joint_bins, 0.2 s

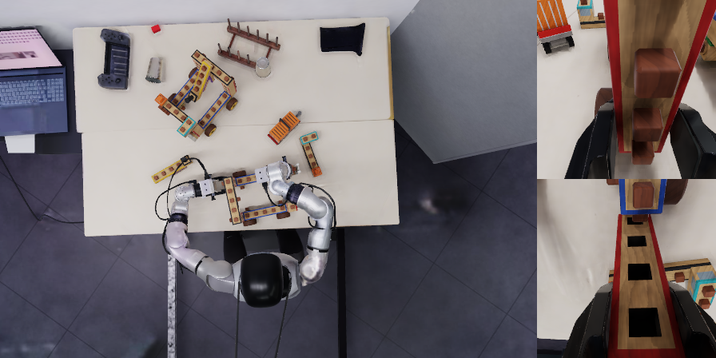R joints -109 -33 93 13 12 54 84, 325 -99 126, 4 -25 -97, 99 13 0, 31. L joints -53 60 -73 36 -71 -30 -68, 301 108 76, 13 -95 -27, -99 -13 0, 31. Camera 240 -24 1505, 5 -1 -100, -9 -100 0

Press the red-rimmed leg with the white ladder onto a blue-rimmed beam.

128 129 128 129 128 128 128 0 128 128 128 128 128 128 128 0
